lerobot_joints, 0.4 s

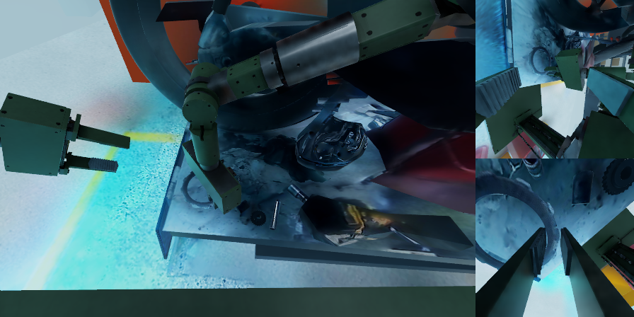R joints 20 111 -25 -77 118 65 142, 404 49 53, 0 0 -100, -82 -57 0, 19. L joints -30 16 18 -142 -115 36 -67, 415 229 217, 22 -79 -57, -2 -59 81, 86. Torso joints 427. Base. Head 0 52. Camera 141 -2 556, 62 -1 -79, -1 -100 0
{"right_j1.pos": 19.8, "right_j2.pos": 111.0, "right_j3.pos": -25.3, "right_j4.pos": -76.8, "right_j5.pos": 117.8, "right_j6.pos": 65.0, "right_j7.pos": 142.4, "right_grip.pos": 22, "left_j1.pos": -30.3, "left_j2.pos": 16.5, "left_j3.pos": 17.9, "left_j4.pos": -141.8, "left_j5.pos": -114.6, "left_j6.pos": 36.3, "left_j7.pos": -67.2, "left_grip.pos": 100, "t1.pos": 427.1, "forward.pos": 0.0, "left.pos": 0.0, "turn_left.pos": 0.0, "pan.pos": 0.0, "tilt.pos": 51.9}

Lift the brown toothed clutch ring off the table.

{"right_j1.pos": 21.0, "right_j2.pos": 105.1, "right_j3.pos": -25.0, "right_j4.pos": -84.5, "right_j5.pos": 115.1, "right_j6.pos": 58.2, "right_j7.pos": 141.5, "right_grip.pos": 0, "left_j1.pos": -30.3, "left_j2.pos": 16.5, "left_j3.pos": 17.9, "left_j4.pos": -141.8, "left_j5.pos": -114.6, "left_j6.pos": 36.3, "left_j7.pos": -67.2, "left_grip.pos": 100, "t1.pos": 427.1, "forward.pos": 0.0, "left.pos": 0.1, "turn_left.pos": 0.0, "pan.pos": 0.0, "tilt.pos": 51.9}
